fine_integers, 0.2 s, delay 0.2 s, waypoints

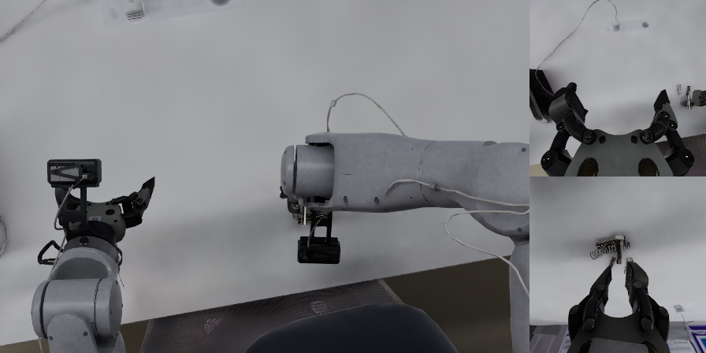R 405 -73 63, 3 0 -100, 19 98 1, 24. L 456 236 228, 80 -13 -58, -15 -99 2, 121. Camera 185 42 1272, 22 -4 -97, -18 -98 0
40492,-7312,6330,2990,31000,66,2439,45631,23572,22784,27106,-1848,13937,12060

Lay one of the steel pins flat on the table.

40398,-7327,3480,2872,31257,47,2295,45631,23572,22784,27106,-1848,13937,12060
